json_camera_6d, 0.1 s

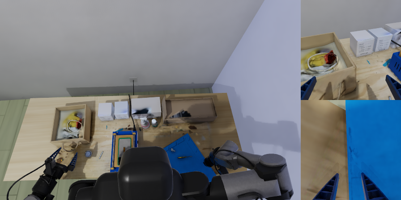R 371 391 1102, 0 46 89, -86 45 -23, 34. L -474 301 982, 27 -71 65, 96 23 -15, 101. Camera 1205, -1 -45 -89
{"right": {"position": [0.371, 0.391, 1.102], "rotation": [0.502, 0.769, -0.396, -0.865, 0.449, -0.225], "gripper": 0.034}, "left": {"position": [-0.474, 0.301, 0.982], "rotation": [0.038, -0.662, -0.749, 0.961, 0.229, -0.153], "gripper": 0.101}}

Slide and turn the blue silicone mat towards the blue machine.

{"right": {"position": [0.371, 0.396, 1.112], "rotation": [0.501, 0.769, -0.396, -0.865, 0.447, -0.226], "gripper": 0.034}, "left": {"position": [-0.474, 0.301, 0.982], "rotation": [0.038, -0.662, -0.749, 0.961, 0.229, -0.153], "gripper": 0.101}}
